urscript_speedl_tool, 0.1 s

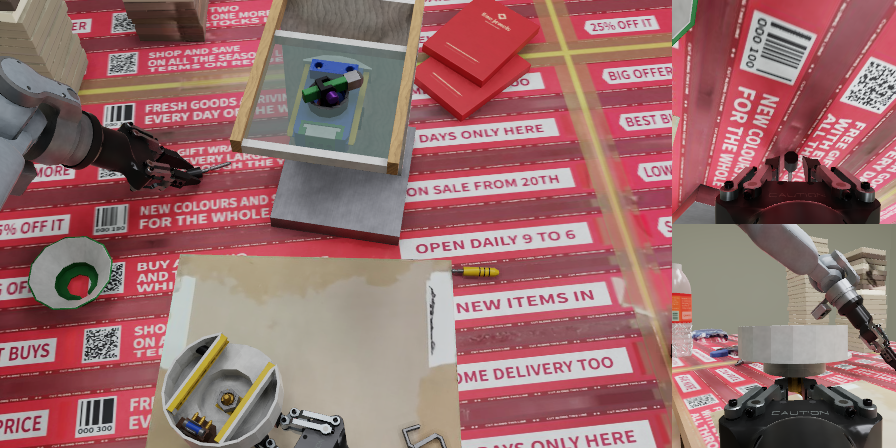R -108 775 233, -86 4 51, 51 0 86, 15. L -199 828 574, 55 79 29, -45 -2 89, 26. Camera 840, 0 86 51, 100 0 0

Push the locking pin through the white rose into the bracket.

speedl(in_tool([0.000, 0.000, 0.000, 0.00, 0.00, 0.00]), a=5) # right
rq_move(255) # right
speedl(in_tool([0.000, 0.000, 0.000, 0.00, 0.00, 0.00]), a=5) # left
rq_move(200) # left
